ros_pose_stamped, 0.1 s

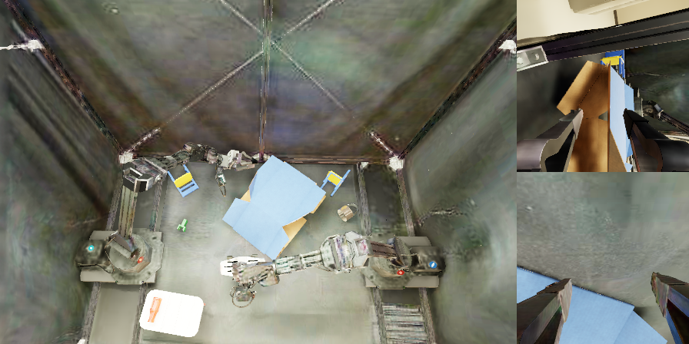R -8 68 50, 36 7 -93, -7 100 5, 52. L 359 34 109, -9 -95 -31, -21 -29 94, 46. Camera -234 23 1239, 44 -1 -90, 2 -100 1
right_pose: {position: {x: -0.0081, y: 0.0679, z: 0.0499}, orientation: {x: -0.032, y: 0.982, z: 0.030, w: 0.183}}
right_gripper: {position: 0.0522}
left_pose: {position: {x: 0.3592, y: 0.0339, z: 0.1093}, orientation: {x: 0.801, y: -0.110, z: 0.026, w: 0.588}}
left_gripper: {position: 0.0457}

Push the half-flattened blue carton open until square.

right_pose: {position: {x: -0.0193, y: 0.0697, z: 0.0582}, orientation: {x: -0.060, y: 0.982, z: 0.022, w: 0.178}}
left_pose: {position: {x: 0.3630, y: 0.0331, z: 0.1199}, orientation: {x: 0.796, y: -0.109, z: 0.032, w: 0.594}}
left_gripper: {position: 0.0455}
